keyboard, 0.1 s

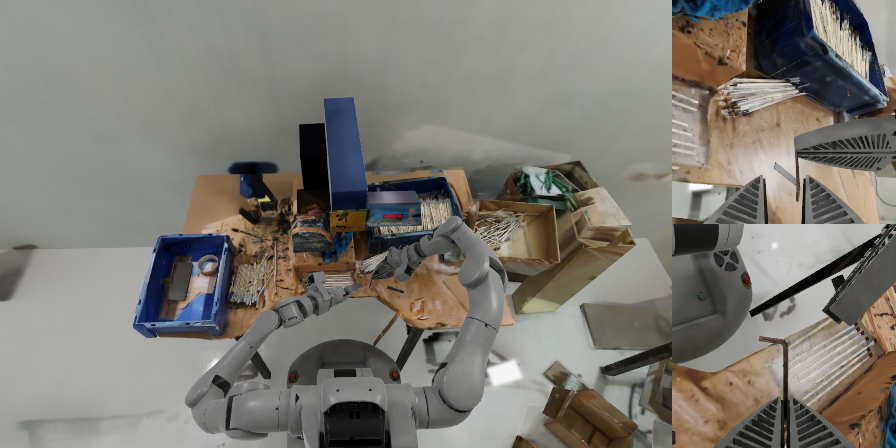R 145 1340 668, -62 79 -1, -74 -57 36, 3. L 71 1312 608, 66 56 50, 64 -77 1, 28. Camera 1445, 0 83 56, 100 0 0

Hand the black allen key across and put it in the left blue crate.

R> x3 L> d3 f1 x1
